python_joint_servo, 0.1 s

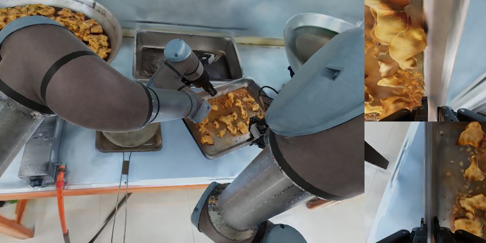R joints 47 -91 143 -146 -83 28, 374 -426 125, 14 3 -99, 93 33 14, 12. L joints 41 -37 77 -166 -108 12, 611 -319 127, 13 -63 -76, 93 35 -13, 13. Camera -9 6 829, 55 -21 -81, -12 -98 17
right.servo_j([0.827, -1.581, 2.489, -2.554, -1.446, 0.496])
right.gripper.move(0.012)
left.servo_j([0.719, -0.640, 1.335, -2.893, -1.892, 0.212])
left.gripper.move(0.013)

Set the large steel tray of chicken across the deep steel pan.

right.servo_j([0.822, -1.608, 2.460, -2.494, -1.443, 0.464])
right.gripper.move(0.000)
left.servo_j([0.716, -0.664, 1.346, -2.887, -1.875, 0.188])
left.gripper.move(0.000)
